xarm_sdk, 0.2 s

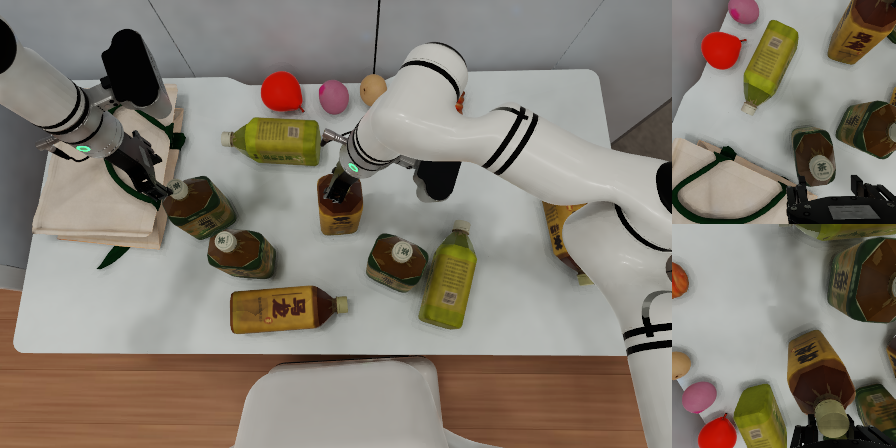R 393 21 205, 12 30 -95, -93 36 0, 32. L 394 285 248, 2 -5 -100, -92 -38 0, 53. Camera 155 -6 848, 25 4 -97, -1 -100 -4
right.set_servo_cartesian([393.3, 20.9, 204.7, -179.8, 18.5, -110.8])
right.set_gripper_position(427)
left.set_servo_cartesian([393.5, 284.8, 247.8, 180.0, -3.3, -67.6])
left.set_gripper_position(706)

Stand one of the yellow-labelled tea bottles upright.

right.set_servo_cartesian([393.0, 22.9, 203.7, -179.8, 18.7, -110.9])
right.set_gripper_position(727)
left.set_servo_cartesian([393.3, 284.8, 247.6, 179.9, -3.2, -67.6])
left.set_gripper_position(720)
